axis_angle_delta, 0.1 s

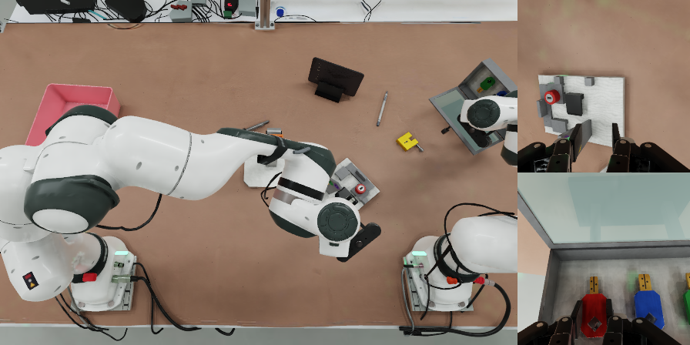R 426 -764 191, 36 -73 -58, 90 45 0, 29. L 109 -184 169, 26 -22 -94, -57 75 -34, 36. Camera -96 30 1036, 36 0 -93, 0 -100 0

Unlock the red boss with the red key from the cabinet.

right position: 0.0 0.0 0.0; gripper: 4.0
left position: 0.0 0.0 0.0; gripper: 3.6
